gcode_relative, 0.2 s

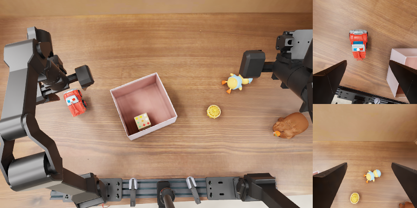R 350 -250 326, 79 -1 -61, -1 -100 0, 86. L 321 326 154, 0 -1 -100, 36 -93 1, 86. Camera 71 51 787, 31 -1 -95, -3 -100 0

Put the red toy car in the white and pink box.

T2 G91 G1 X-2.3 Y5.3 Z-6.5 A0.0 B0.0 C-0.2 S85.7
